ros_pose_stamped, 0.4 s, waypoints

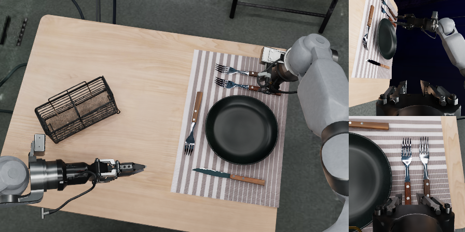R 681 -169 29, 10 24 -97, 99 -3 10, 29. L 336 112 239, 29 -91 -28, 8 -27 96, 30. Camera 119 -5 1285, 32 5 -95, 16 -99 0
right_pose: {position: {x: 0.6814, y: -0.1690, z: 0.0292}, orientation: {x: -0.707, y: -0.695, z: -0.121, w: 0.050}}
right_gripper: {position: 0.0293}
left_pose: {position: {x: 0.3355, y: 0.1115, z: 0.2386}, orientation: {x: 0.791, y: 0.122, z: 0.093, w: 0.592}}
left_gripper: {position: 0.0297}

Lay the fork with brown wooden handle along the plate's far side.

right_pose: {position: {x: 0.6535, y: -0.1838, z: 0.0992}, orientation: {x: -0.705, y: -0.696, z: -0.128, w: 0.052}}
right_gripper: {position: 0.0292}
left_pose: {position: {x: 0.3356, y: 0.1118, z: 0.2378}, orientation: {x: 0.791, y: 0.122, z: 0.094, w: 0.592}}
